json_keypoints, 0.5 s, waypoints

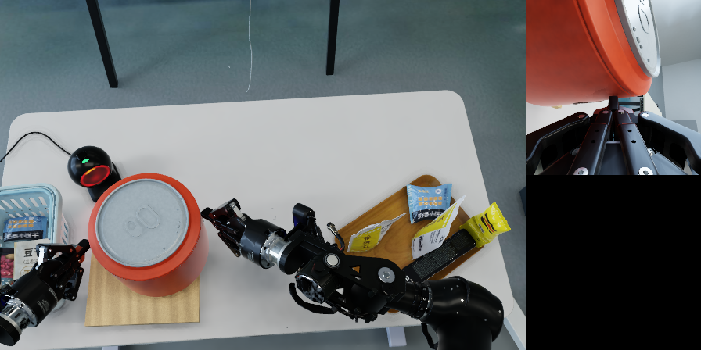R 399 85 159, 56 72 -41, 49 11 87, 0. L 346 310 160, 78 -42 -47, 56 12 82, 0. Camera 86 -5 1068, 39 -2 -92, -4 -100 0
{"right": {"points": [332.1, -2.1, 208.4, 394.0, 83.7, 150.8, 403.7, 86.0, 168.1]}, "left": {"points": [252.9, 360.2, 217.2, 351.8, 311.5, 168.7, 340.5, 309.0, 152.3]}}

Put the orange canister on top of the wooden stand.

{"right": {"points": [318.9, 14.5, 209.8, 377.1, 106.7, 158.6, 386.4, 108.4, 176.3]}, "left": {"points": [253.7, 344.2, 215.9, 350.5, 285.8, 174.8, 339.7, 282.8, 158.2]}}
